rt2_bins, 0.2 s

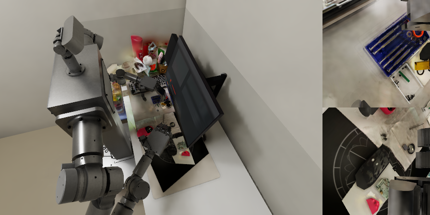R 267 -184 139, 7 28 -96, -96 -23 -14, 61, tips -61 -57 143, -75 -127 142, -51 -144 139, -6 -90 63. L 323 171 63, -18 -18 -97, 97 -16 -15, 97, tips -59 61 142, -81 169 130, -59 194 128, -11 105 32. Camera 181 -537 973, 16 55 -82, 96 -28 0

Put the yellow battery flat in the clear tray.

0 128 128 128 128 128 128 128 128 128 128 128 128 128 128 128 128 128 128 128 129 127 123 128 128 128 60 128 128 128 128 128 128 128 128 128 128 128 128
